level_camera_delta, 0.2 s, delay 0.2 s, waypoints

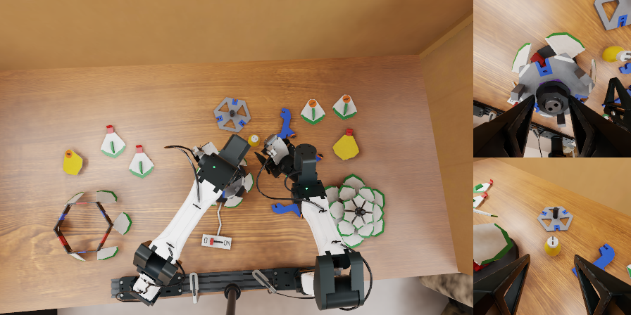R 105 1019 159, -55 59 59, 73 0 68, 64. L -33 965 58, 0 100 -1, 82 0 57, 49. Camera 1115, 1 99 12, 100 -1 0

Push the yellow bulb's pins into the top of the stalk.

R500500500500501500499 L500500502501499500491
